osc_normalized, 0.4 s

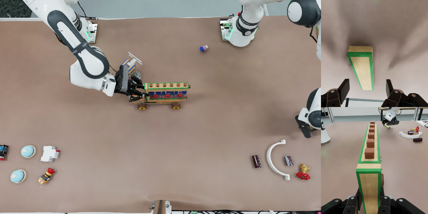R 455 -52 170, -2 86 -51, 100 2 0, 32. L 564 895 33, -19 67 -72, -96 -27 1, 66. Camera 861 37 1038, -35 -2 -94, -1 100 -2

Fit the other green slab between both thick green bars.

[0.000, 0.000, 0.000, 0.000, 0.000, 0.000, 1.00, -0.012, 0.036, -0.034, 0.000, 0.000, 0.000, -0.49]
